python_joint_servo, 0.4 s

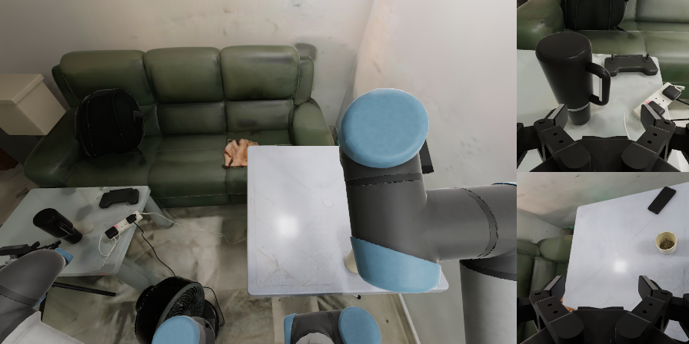R joints -177 -125 88 -83 -112 86, 266 -196 883, 49 -35 -80, -86 -10 -49, 85. L joints -116 -27 78 -177 -136 44, 394 956 246, 83 5 -56, 7 -100 1, 85. Camera -43 27 1259, 62 -2 -78, -4 -100 0
right.servo_j([-3.096, -2.188, 1.533, -1.454, -1.948, 1.508])
right.gripper.move(0.085)
left.servo_j([-2.021, -0.464, 1.359, -3.095, -2.369, 0.772])
left.gripper.move(0.085)

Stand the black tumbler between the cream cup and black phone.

left.servo_j([-2.053, -0.389, 1.293, -3.134, -2.355, 0.738])
left.gripper.move(0.033)
